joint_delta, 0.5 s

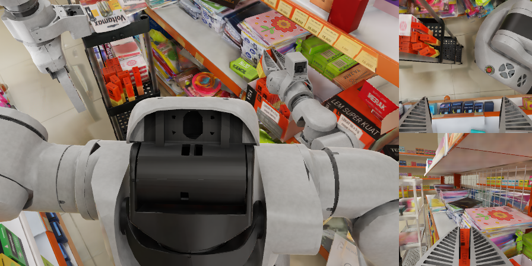R joints -89 -28 1 -135 29 -27 -7, 604 -195 224, 97 22 -11, 22 -98 0, 16. L joints -113 61 163 -134 -71 72 -45, 357 317 307, 16 1 -99, -86 -50 -14, 119. Camera -203 -15 840, 63 3 -78, 3 -100 -2

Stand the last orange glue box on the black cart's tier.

R521527418471454471458497
